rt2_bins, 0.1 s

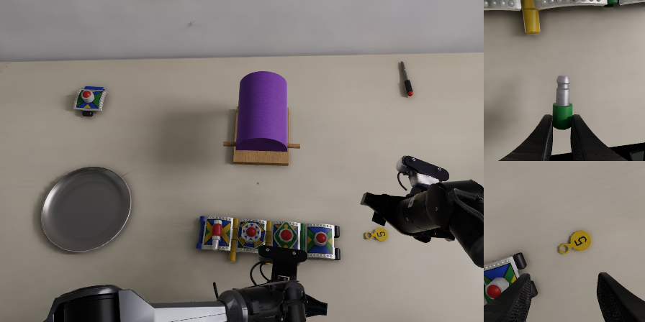R 236 -264 123, 17 6 -98, -37 -92 -13, 53. L 99 -47 61, 14 -2 -99, -15 -99 0, 14. Camera 10 -1 872, 43 3 -90, 1 -100 -3

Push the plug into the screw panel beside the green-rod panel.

0 129 127 124 128 132 115 122 128 128 128 128 128 128 255
